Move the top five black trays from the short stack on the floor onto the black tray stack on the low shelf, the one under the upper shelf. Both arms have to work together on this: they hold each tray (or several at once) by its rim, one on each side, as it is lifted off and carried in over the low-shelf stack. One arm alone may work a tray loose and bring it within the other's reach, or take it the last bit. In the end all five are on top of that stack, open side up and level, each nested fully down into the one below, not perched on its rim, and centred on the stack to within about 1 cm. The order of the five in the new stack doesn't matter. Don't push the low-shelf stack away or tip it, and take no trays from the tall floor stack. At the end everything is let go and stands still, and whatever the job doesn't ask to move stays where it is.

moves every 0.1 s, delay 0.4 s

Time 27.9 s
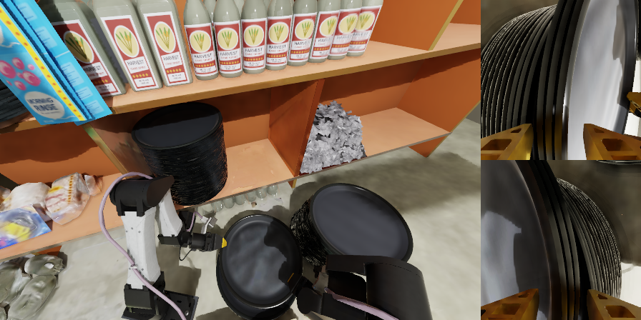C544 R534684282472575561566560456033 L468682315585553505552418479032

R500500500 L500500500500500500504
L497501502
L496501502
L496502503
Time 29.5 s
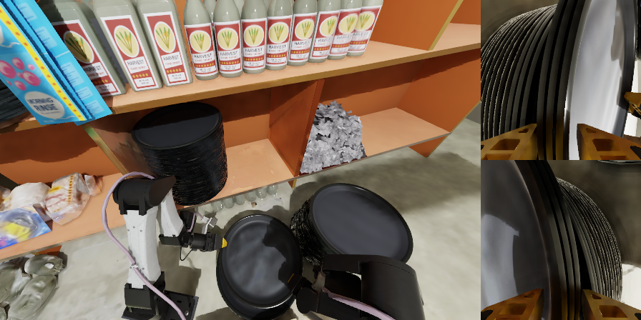C544 R534684282472574561566561456027 L469682315586552505551417479025

R493501498497499501495 L503504497499502504500
R491500499498499503495 L503504498500502503500
R492500499498499503490 L504503498500502503495
R494500499498499503490 L504502497500502502495
R491497501500500504495 L506497496500503499490
R490494503501500505495 L508493496500504496495
R488488506502501506495 L510485496500505493495
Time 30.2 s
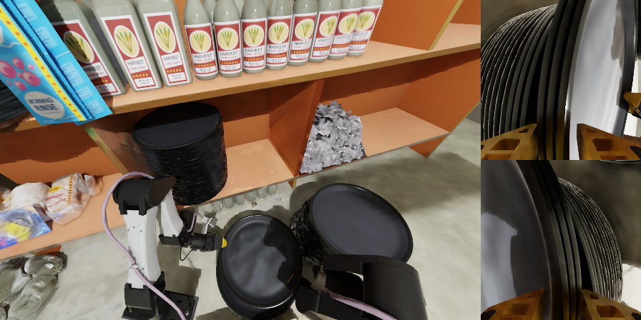C544 R533685282473575561567560456023 L469683315585552505552417479023

R487481508504502506505 L513476497501505491495
R486481508504502507500 L513476498502505491505
R486483509505501507500 L512478498502504490500
R487484510505501507500 L512479498501504489500
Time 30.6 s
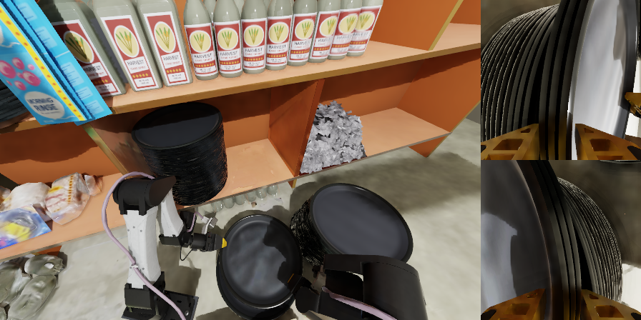C544 R533685282473575560567560456023 L469683315585552505552417479022

R487484509505501506500 L512479497501504489500
R487484509505501506500 L512478498502504489500
R486484509505501507500 L512478497502504489500
R486484509505501507500 L512479497501504489500
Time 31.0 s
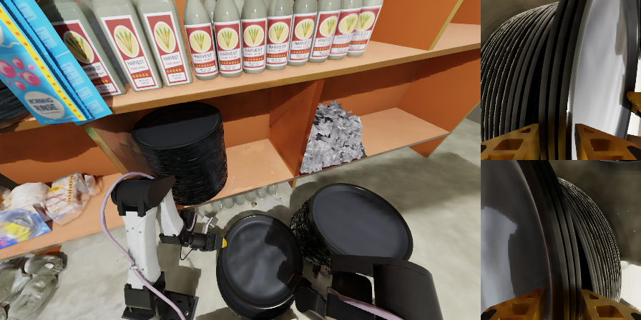C544 R533684282473576560567559455023 L469682315584554504553418479022

R487484509505501507500 L512479498502504489500
R482473511507501509500 L513468497502505488500
R478461512509501511500 L514458496502506486500
R475449512510501513500 L511447497503505485500
R473441512511502514500 L510439498505505483500
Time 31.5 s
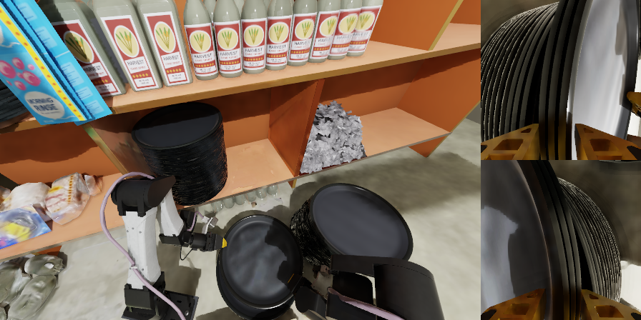C544 R533684282473576560567559455023 L469682315584554504553418479022

R470430512512501517500 L506430499507504482500
R467421513514500519500 L503424502508502482500
R469435515513501517500 L506436506511503481500
R470430518514500517500 L506432511515502481500
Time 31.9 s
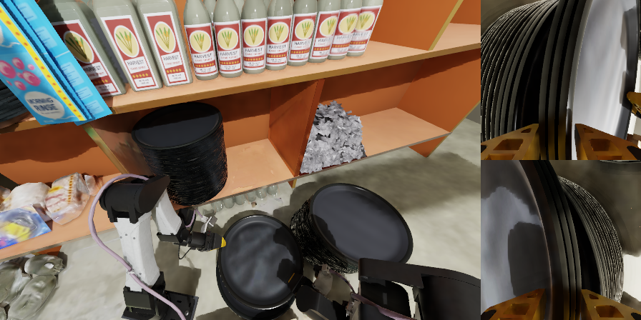C544 R533679281473576559566559454023 L468678314583556502555418484022

R470421519514499517500 L504426512514501482500
R471429519513499516500 L506432514515502482500
R472421523515498517500 L507426523518502482500
R473434521513498515500 L510439521517503482500
